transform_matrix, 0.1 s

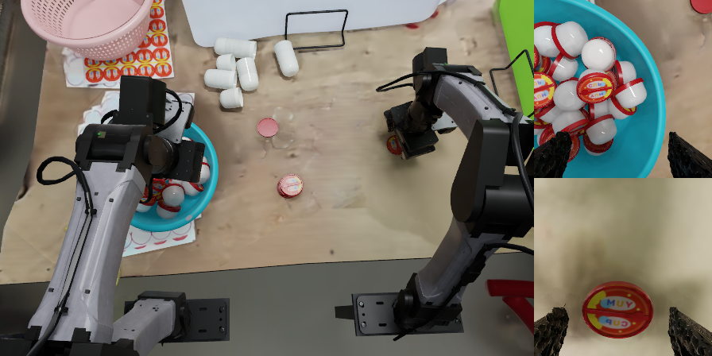R 367 -267 18, 1 0 -100, -96 -29 -1, 72. L 279 202 167, 31 -7 -95, -20 -98 0, 71. Camera 14 44 815, 33 0 -94, -3 -100 -1
right matrix: 0.290 -0.957 0.007 0.367 -0.957 -0.290 0.003 -0.267 -0.001 -0.008 -1.000 0.018; gripper: 0.072
left matrix: 0.927 -0.204 0.314 0.279 -0.192 -0.979 -0.067 0.202 0.321 0.002 -0.947 0.167; gripper: 0.071

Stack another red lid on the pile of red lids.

right matrix: 0.289 -0.955 -0.061 0.361 -0.957 -0.290 0.013 -0.266 -0.030 0.054 -0.998 -0.004
left matrix: 0.927 -0.204 0.315 0.279 -0.193 -0.979 -0.067 0.202 0.322 0.002 -0.947 0.167; gripper: 0.072
